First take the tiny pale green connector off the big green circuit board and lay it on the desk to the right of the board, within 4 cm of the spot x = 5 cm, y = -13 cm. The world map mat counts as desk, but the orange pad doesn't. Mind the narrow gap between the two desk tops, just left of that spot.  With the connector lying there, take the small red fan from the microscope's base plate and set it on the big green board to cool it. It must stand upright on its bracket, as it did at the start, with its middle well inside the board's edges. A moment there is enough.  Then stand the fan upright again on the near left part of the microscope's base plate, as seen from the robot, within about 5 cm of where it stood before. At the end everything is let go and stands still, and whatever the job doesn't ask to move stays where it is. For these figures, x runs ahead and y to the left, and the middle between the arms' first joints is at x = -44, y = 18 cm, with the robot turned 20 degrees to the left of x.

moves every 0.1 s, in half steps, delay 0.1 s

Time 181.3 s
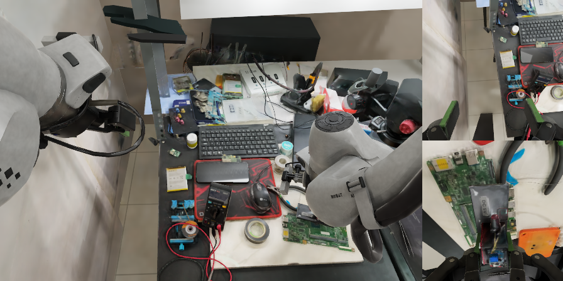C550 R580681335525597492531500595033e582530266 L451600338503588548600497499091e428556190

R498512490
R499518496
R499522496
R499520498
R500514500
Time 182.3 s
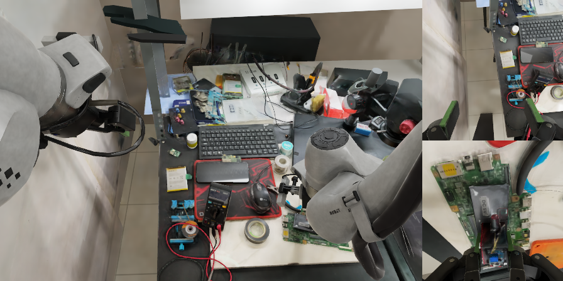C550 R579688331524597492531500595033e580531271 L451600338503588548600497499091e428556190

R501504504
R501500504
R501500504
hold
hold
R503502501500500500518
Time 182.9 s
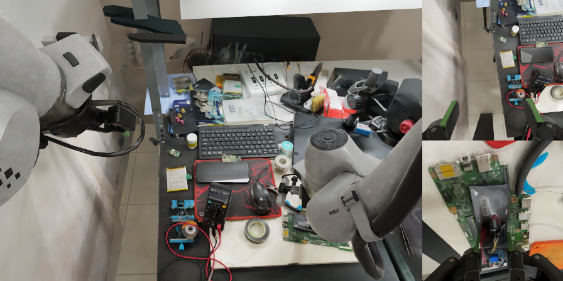C550 R579689332525597492531500595033e579531271 L451600338503588548600497499091e428556190

R501500502500500500518
R500500500500500500518
R500500500500500500511
hold
hold
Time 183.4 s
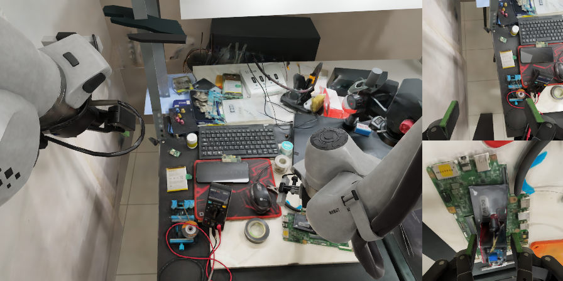C550 R579689332525597492531500595051e579531272 L451600338503588548600497499091e428556190

hold
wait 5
R500500500500500500460
R500500500500500500460
R500500500500500500460
R500500500500500500462
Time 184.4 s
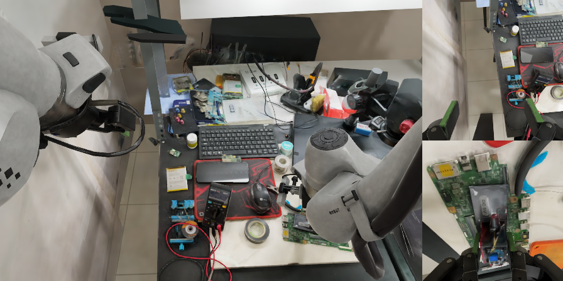C550 R579689332525597492531500595035e579531272 L451600338503588548600497499091e428556190

R500500500500500500467
R500500500500500500467
R501478504500500500467
R501454508
R507446534
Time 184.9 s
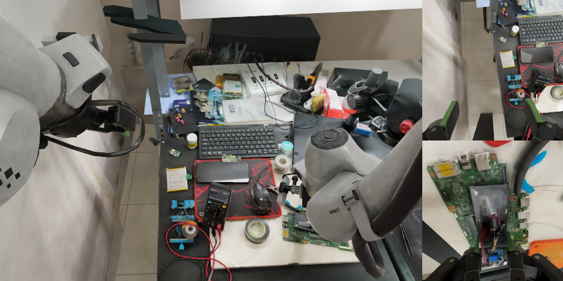C550 R580687332525597492531499595033e580531271 L451600338503588548600497499091e428556190

R512456553
R514480557
R515490559
R513496561
R518498573
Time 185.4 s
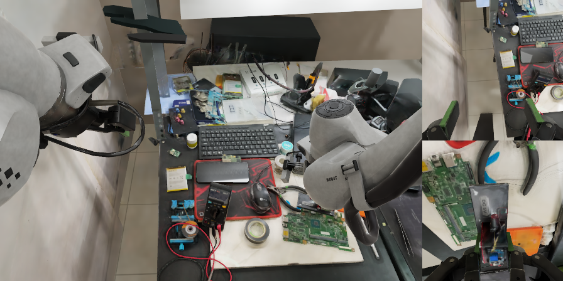C550 R582679345525597493531499595033e581531270 L451600338503588548600497499091e428556190

R510500548
R509498544
R510496554
R517498575
R510502548
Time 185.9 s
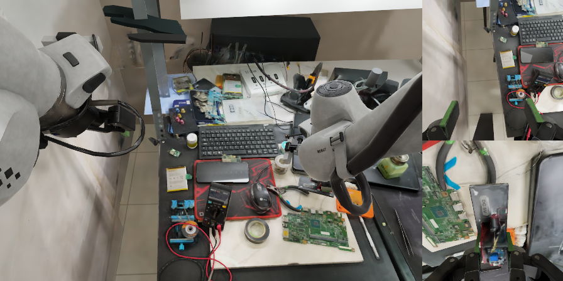C550 R586679360525597493531499595033e578534279 L451600338503588548600497499091e428556190

R506500543
R510496554
R517496577
R510502548
R506500543
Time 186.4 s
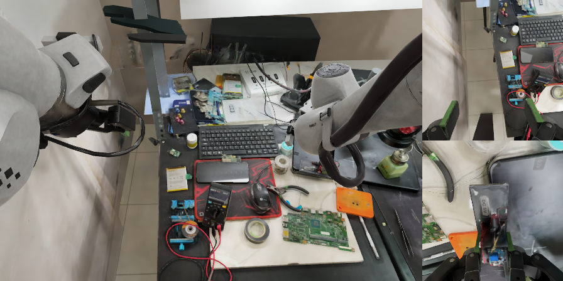C550 R590679374525596492531499595033e576539289 L451600338503588548600497499091e428556190

R510496554
R516498573
R512506564
R506504549
R507500540
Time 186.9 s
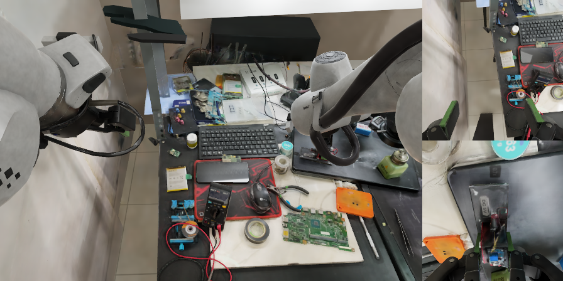C550 R593680388525596492531499595033e575545298 L451600338503588548600497499091e428556190

R505500528
R502506521
R500510517
R503510518
R501510514
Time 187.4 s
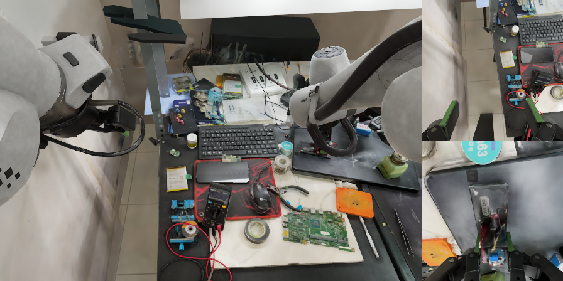C550 R594682394525596492531499595033e575549302 L451600338503588548600497499091e428556190

R500506511
R498506507
R500510504
R499510503
R499508503
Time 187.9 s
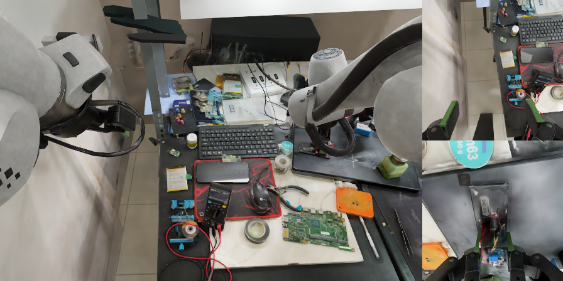C550 R595684395525596492531500595033e574551304 L451600338503588548600497499091e428556190

R497502503
R497502503
R497502503
R497502503
R497502503
R497502503
R497502503
R497502503
R497502503501500502526
R497502503501500502526
R493482503501500502526
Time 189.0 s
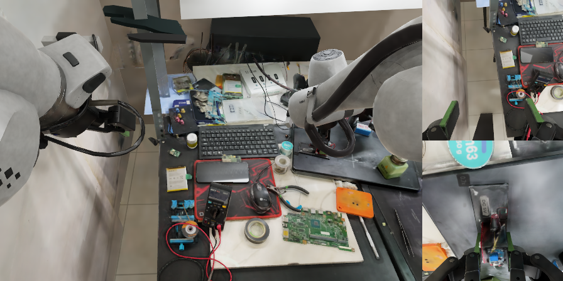C550 R595685395525596492531500595037e575551304 L451600338503588548600497499091e428556190

R489462504500500500518
R481436497498500501509
R477428490
R470428478
R465430466
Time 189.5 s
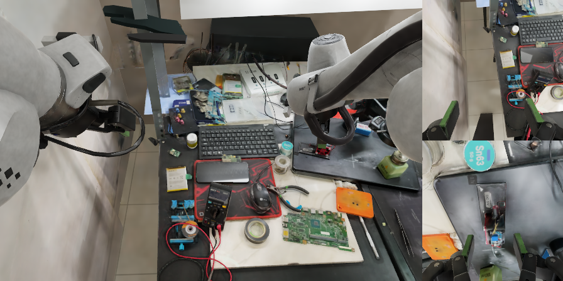C550 R590673396524597492531500595059e575546299 L451600338503588548600497499091e428556190

R463442456
R467452455
R485476472
R496492489
R504502500
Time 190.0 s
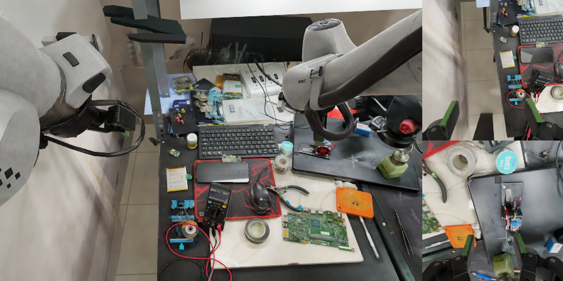C550 R583661388524597492531500595059e575539289 L451600338503588548600497499091e428556190

hold
hold
hold
hold
hold
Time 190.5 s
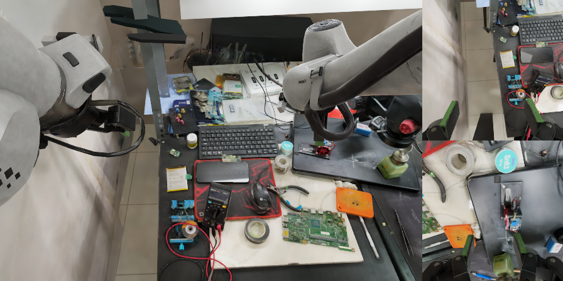C550 R583662388524597492531500595059e575539289 L451600338503588548600497499091e428556190

hold
hold
hold
hold
hold
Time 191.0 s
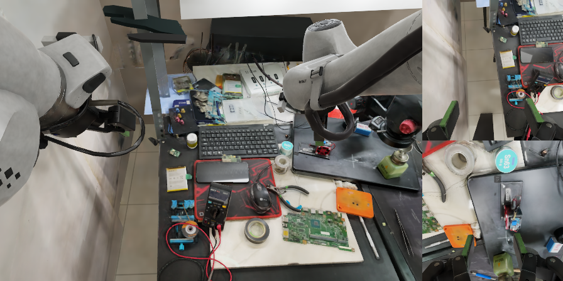C550 R583662388524597492531500595059e575539289 L451600338503588548600497499091e428556190

hold
hold
hold
hold
hold
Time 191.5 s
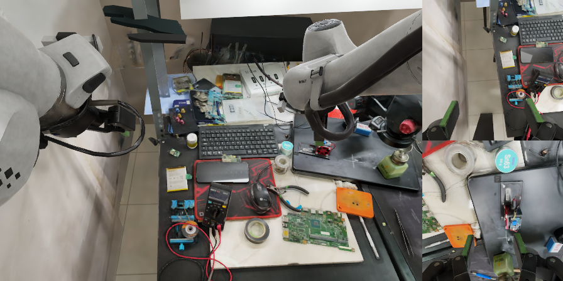C550 R583662388524597492531500595059e575539289 L451600338503588548600497499091e428556190

done
